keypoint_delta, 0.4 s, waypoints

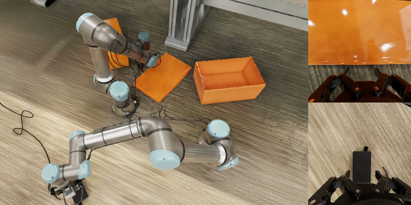R -439 1241 231, 0 100 0, -84 0 -55, 88. L -70 1287 1119, -1 100 0, -64 0 -77, 87. Camera 1298, 0 85 53, 100 0 0

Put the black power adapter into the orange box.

R502545499501499499500499499
